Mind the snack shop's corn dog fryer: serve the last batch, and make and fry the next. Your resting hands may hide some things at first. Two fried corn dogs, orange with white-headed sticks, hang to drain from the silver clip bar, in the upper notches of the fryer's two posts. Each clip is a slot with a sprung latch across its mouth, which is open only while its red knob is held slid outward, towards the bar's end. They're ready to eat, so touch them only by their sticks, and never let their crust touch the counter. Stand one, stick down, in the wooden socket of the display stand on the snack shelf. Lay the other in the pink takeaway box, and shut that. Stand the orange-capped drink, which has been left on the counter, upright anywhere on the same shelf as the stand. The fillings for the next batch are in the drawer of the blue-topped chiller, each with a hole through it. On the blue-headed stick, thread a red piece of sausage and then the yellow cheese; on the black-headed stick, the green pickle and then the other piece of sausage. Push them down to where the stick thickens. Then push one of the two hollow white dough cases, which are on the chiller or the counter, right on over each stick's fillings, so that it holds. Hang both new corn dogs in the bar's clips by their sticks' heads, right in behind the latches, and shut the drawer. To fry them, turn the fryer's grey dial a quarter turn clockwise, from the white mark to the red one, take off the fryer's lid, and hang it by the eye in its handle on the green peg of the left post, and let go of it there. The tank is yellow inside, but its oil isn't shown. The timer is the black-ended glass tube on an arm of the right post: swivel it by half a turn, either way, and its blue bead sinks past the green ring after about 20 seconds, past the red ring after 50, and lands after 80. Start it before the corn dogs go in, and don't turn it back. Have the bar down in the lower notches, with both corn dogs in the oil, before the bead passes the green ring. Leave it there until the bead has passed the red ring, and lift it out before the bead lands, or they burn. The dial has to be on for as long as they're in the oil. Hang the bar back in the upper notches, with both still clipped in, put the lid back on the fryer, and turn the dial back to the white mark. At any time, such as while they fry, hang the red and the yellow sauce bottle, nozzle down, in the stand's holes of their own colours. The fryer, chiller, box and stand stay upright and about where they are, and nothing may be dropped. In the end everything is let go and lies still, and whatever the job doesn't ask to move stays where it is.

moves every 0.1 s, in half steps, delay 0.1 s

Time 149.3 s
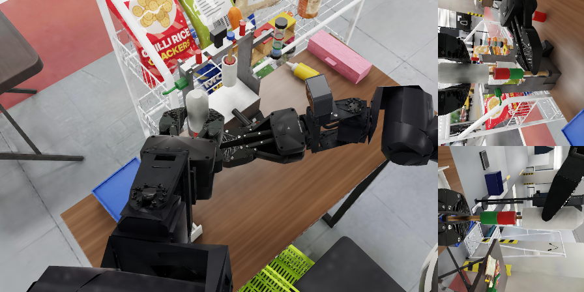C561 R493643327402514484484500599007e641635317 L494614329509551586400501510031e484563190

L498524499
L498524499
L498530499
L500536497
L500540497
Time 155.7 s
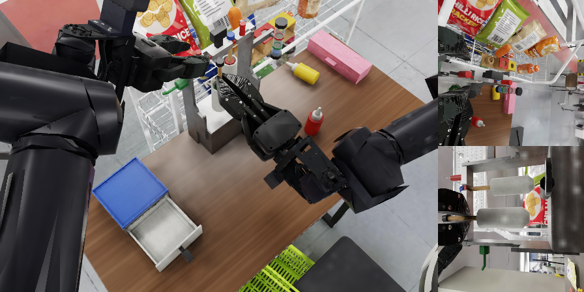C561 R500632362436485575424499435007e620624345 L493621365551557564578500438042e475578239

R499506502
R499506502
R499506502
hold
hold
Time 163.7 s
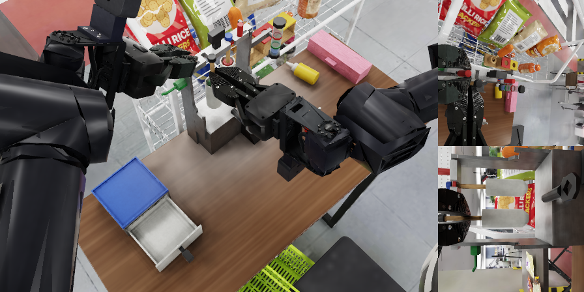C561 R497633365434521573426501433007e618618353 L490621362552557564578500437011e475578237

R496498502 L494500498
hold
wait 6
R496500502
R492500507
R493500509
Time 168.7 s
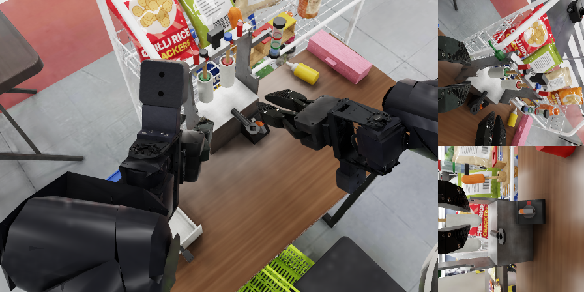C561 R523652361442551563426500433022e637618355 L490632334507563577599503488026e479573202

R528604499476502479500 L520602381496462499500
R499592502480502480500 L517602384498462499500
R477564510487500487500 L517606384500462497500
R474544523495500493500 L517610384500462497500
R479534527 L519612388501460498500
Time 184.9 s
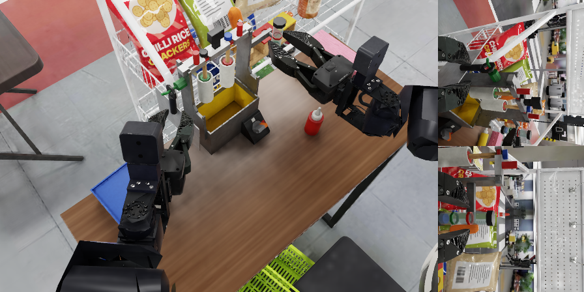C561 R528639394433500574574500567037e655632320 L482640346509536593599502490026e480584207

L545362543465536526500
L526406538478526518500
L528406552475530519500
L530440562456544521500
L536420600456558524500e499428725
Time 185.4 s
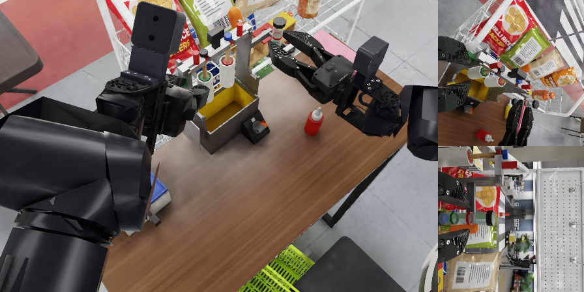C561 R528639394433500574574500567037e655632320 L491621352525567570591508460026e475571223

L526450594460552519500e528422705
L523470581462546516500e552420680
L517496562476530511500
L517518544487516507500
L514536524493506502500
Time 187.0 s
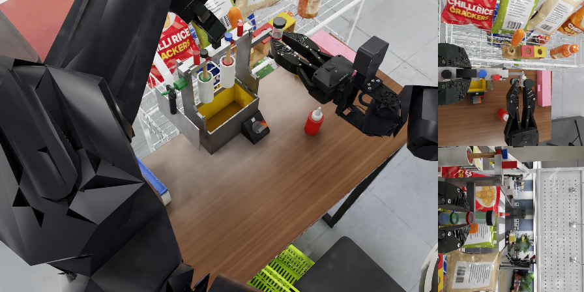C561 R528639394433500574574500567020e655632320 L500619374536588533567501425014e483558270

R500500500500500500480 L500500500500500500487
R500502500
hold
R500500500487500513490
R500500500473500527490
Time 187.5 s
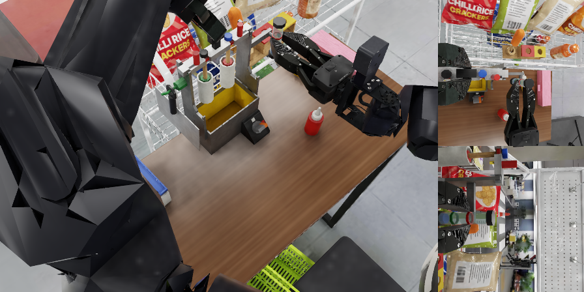C561 R528639394433500574574502567020e654632319 L500619374536587533567500425014e483558270

R500500500457500548490
R500500500446502562490
R501500498435502573490
R501502498427500580490e475508460
R501500498425500583490e479504471
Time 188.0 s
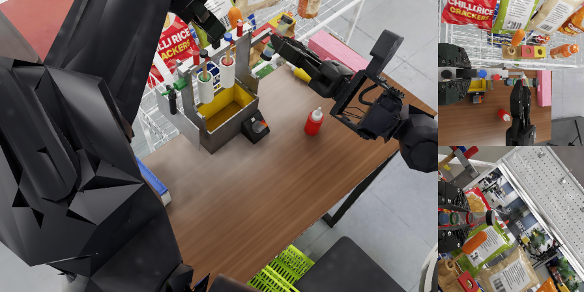C561 R528639394433500574555567550020e649635308 L500619374536588533567501425014e483558270

R500500497426500582490
R500500497426502582490
R500498497426502582490
R500498497426500582490e493500479
R500498497427500583490e499498489
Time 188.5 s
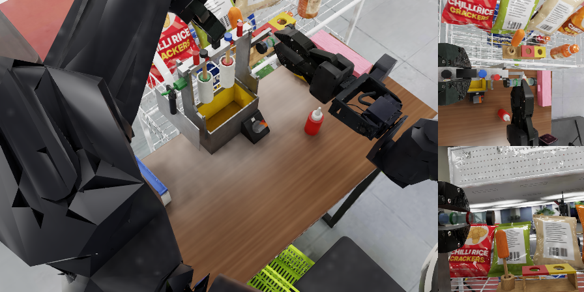C561 R529639394433501574486598487020e643635298 L500619374536588533567501425014e483558270

R498496496427500583490
R500496497427500583490
R500496497434500575490e504500498
R498496499441500566490e510500510
R498496499454498553490
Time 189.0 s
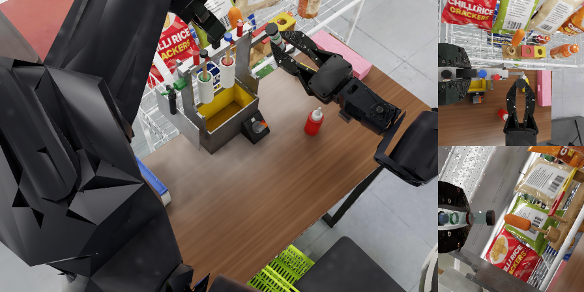C561 R529640394433501575431538438020e642635295 L500619374536588533567500425014e483558270

R500496500463500544490
R500496500474500530490e505500507
R500496500484500520490e507500511
R498496499493500509490
R500496500
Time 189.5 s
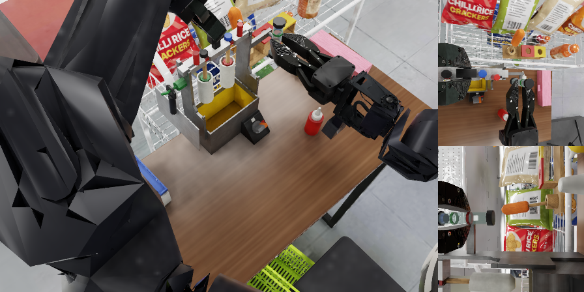C561 R528640394433500574426499433020e643635295 L500619374536588533567500425014e483558270

R500496500
R500496500
R500496500
R500496500
R500496500
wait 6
R500496500502500501530 L500488500
R500498500502500501530 L500476500
R516502480500500500527 L502468497
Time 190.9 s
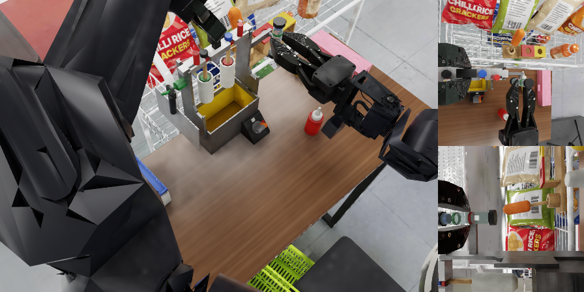C561 R529638394433499574426498433030e644635295 L500619373536588532567500425014e483558269

R535514459498500496512 L505466494
R544520451500492480500 L515476484
R544528453502484461500e580480499 L525484474
R541532461504478442500 L527498473
R537536466506474428500 L521508476
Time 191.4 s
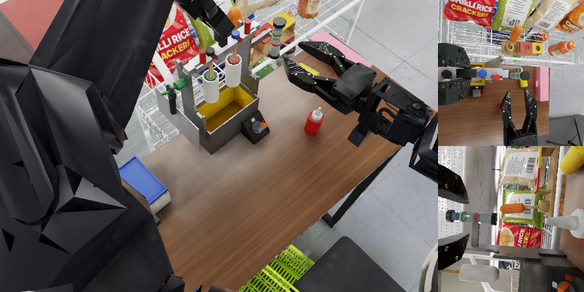C561 R537642385429512569432512428048e655632294 L504614369536588532567500425014e482556267

R545544459498474425500 L510542487
R550550453491476427500e493506581 L502568497
R558570442472482445500e481508544 L500586500
R562586437456490465500 L499588502
R561596451450496489500 L497578500
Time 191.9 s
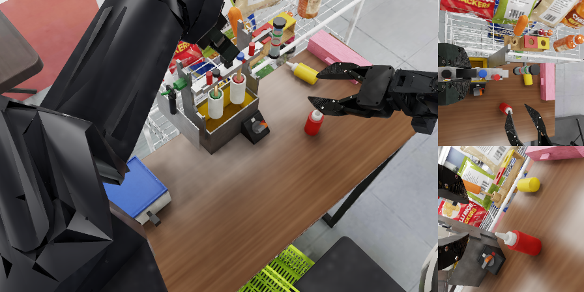C561 R550658372437561548464532412048e659632306 L506628368536588533567501425014e480563264

R559590473451500505500 L498566499
R559582493462504506500 L500546500e504536501
R548564507476504504500e499494440 L500534500e504530501
R526538505488502503500e488500457 L504516501
R514522501496502499500 L503502502
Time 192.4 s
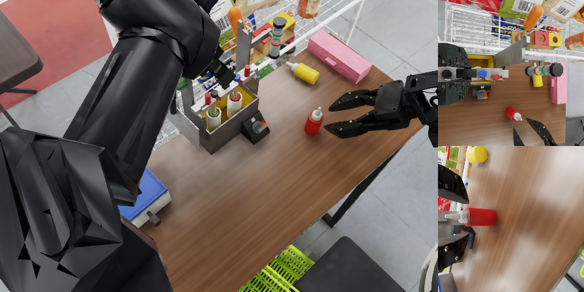C561 R560674366433570525466501406048e662630297 L505641367536588532567500426014e481571264

R506510502 L502496504
R506508499 L502496504
R506508499 L502496504
R506508499 L502496504
R504508501 L500496503
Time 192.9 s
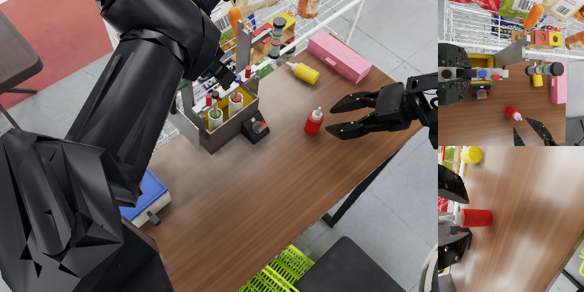C561 R560675366433570525466500406048e661630295 L505642367536588532567500425014e481571264

R503504500
hold
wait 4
R485512506 L500506500498498499490
R469524511 L502514501
R463528512 L504516501
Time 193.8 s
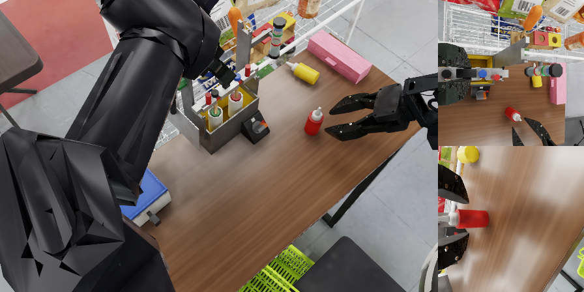C561 R559678367434571525465500406048e660631296 L505641368536588533567500426014e481571265

R464526510 L506514499
R470526509e468510502 L504512498
R473522509e470510502 L505510497
R483512502 L505510494
R492502501 L506508492
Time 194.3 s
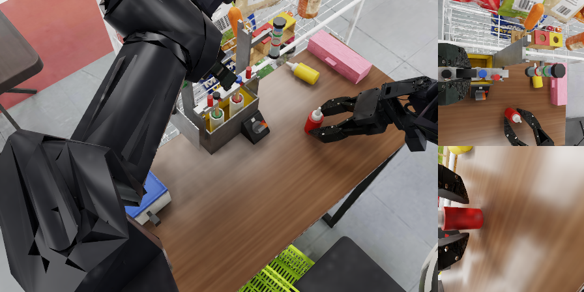C561 R553684369434571525465500406048e654633297 L506643368536587533567500426014e482573265

R496498499 L503510492
R496498499 L501510496
R496498499 L500510497
R496498499 L498508499
L500508497
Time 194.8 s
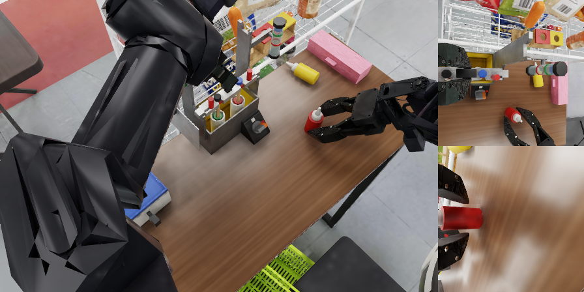C561 R552684369434571525466500406048e654633298 L506645368536587533567500426014e482573265

L500506497
L500504497
L500504497
L500504497
L501504498
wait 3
R500500500500500500460 L500500500497500500514
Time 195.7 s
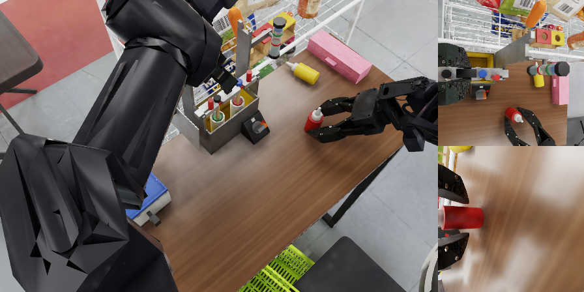C561 R552684369434571525466500406048e654633298 L506645368536587532567500426014e482573265

R500500500500500500460 L500500500497500500512
R500500500500500500460 L500500500500500500511
R500500500500500500467 L498502499500500500505
R500500500500500500466
R500500500500500500466
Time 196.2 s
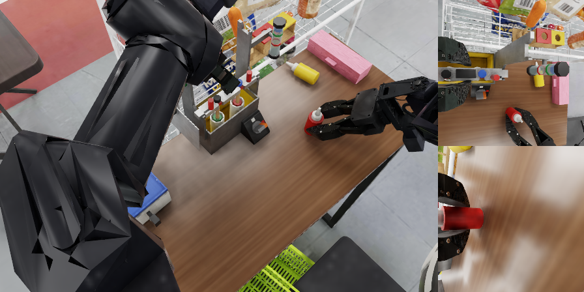C561 R552684369434571525466500406034e654633298 L506645368536588532567499426025e482573265

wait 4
R500486500508492496490
R500472500516482492490
R501476498535460487490
R502488497552444482490
R506504492561434477490
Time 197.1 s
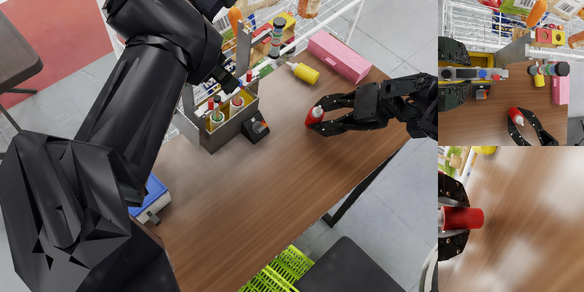C561 R552680370433570525485520403034e661630307 L506645368536588532567499426025e482573265

R505510487564430474490
R506512489565428472490
R505508491567426473490
R505508494567428473490e524446583
R506510492567428473490e514452570
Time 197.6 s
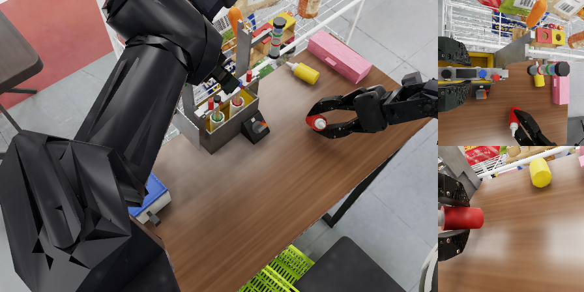C561 R552681368433570525548566442034e677617332 L506645368536588532567499426025e482573265

R505510491567428473490
R507510498567428473490
R504508498567430473490
R507506501567430473490
R504504498565430475490
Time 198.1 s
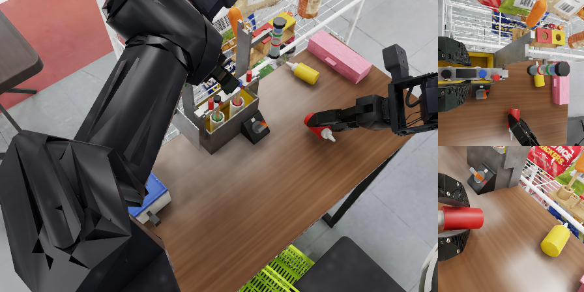C561 R553682366434571524575561528034e678606347 L506645368536588532567499426025e482573265

R505504504565430475490
R502504501559438477490
R500500503553444481490
R500500500542454485490
R500500500534464489490
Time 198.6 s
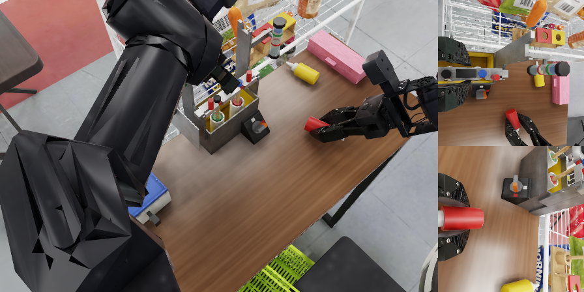C561 R554684366434571524548515586034e675600355 L506645368536588532567499426025e482573265

R500510500522476492490e496506499
R501516498511486496490
R499510502506496499490
R500504503
hold
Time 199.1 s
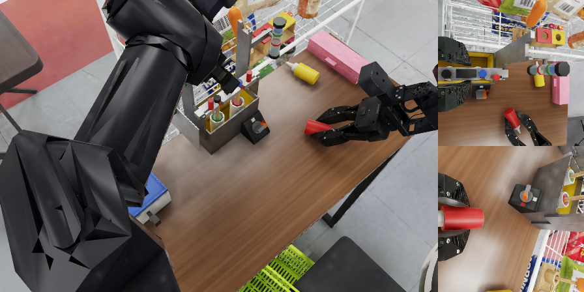C561 R554686366434571524535500594034e674600356 L506645368536588532567499426025e482573265

hold
hold
R500500500500500500516
R500500500500500500516
R500500500500500500515
R500500500500500500507
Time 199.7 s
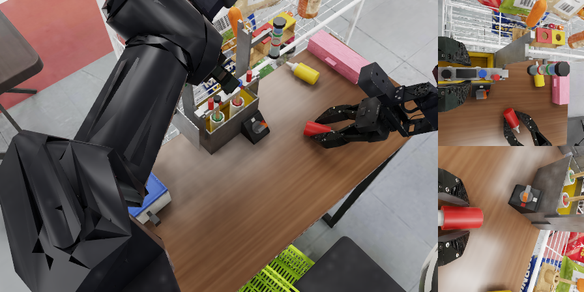C561 R554686366434571524535500594044e674600356 L506645368536588532567499426025e482573265

hold
hold
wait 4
R500500500495500486500
R501502498490500474500
R489486507487500462500
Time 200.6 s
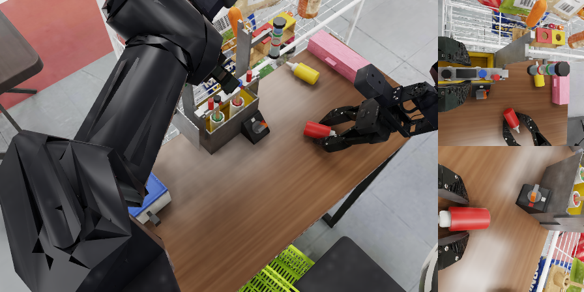C561 R556688364440577522535500594048e670601357 L506645368536588532567499426025e482573265

R490490510482500448500
R485484513482498445500
R482484519481500447500
R486490517485500455500
R490496515488500463500
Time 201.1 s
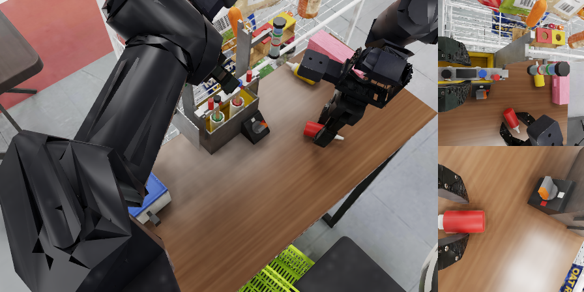C561 R556687364482598506535501594048e642607365 L506645368536588532567499426025e482573265

R499500512491500473500
R498500509495500481500
R501500508499502489500e473474515
Re491480511
R502498507
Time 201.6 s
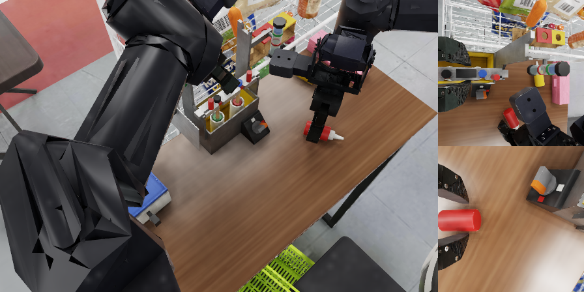C561 R555687365500600499535501594048e624602368 L506645368536588532567499426025e482573265

hold
hold
hold
hold
R499498502500500500460
R500500500500500500460
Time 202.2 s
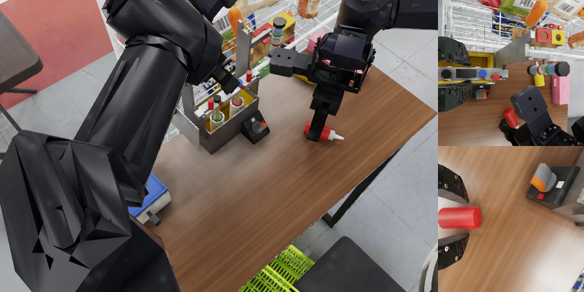C561 R555687365501600500535500594045e624601369 L506645368536588532567499426025e482573265

R500500500500500500460
R500500500500500500467
R500500500500500500467
R500500500500500500466
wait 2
R500474500
R500448500502500501490
